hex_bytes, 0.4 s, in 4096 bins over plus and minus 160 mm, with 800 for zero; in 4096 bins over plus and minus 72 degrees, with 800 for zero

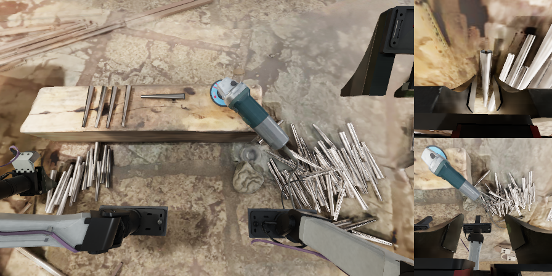R 286 246 154, 3 88 47, 100 -1 -4, 87. L -636 688 -2, -1 94 34, 100 0 2, 34. Camera 703, 0 96 27, 100 0 0

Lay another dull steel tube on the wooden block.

80080080080080080000080980A8007FB8037FEFFF
